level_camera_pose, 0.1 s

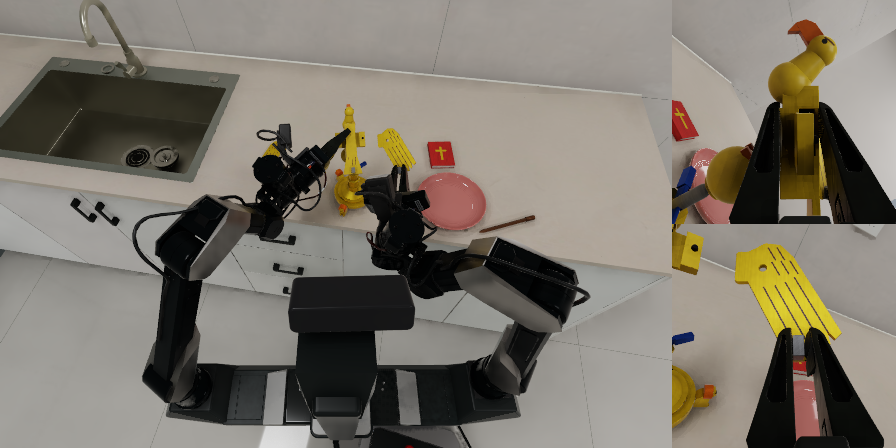R 111 590 460, 16 -7 98, 89 -41 -18, 7. L 4 585 553, 73 -27 63, 11 -86 -50, 24. Camera 798, -2 87 50, 100 2 0
R528647365516493598589459482007 L501646388573473563511414450024

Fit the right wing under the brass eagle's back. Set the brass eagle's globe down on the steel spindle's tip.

R528647365516493598589459482000 L503645388571470563509415449000
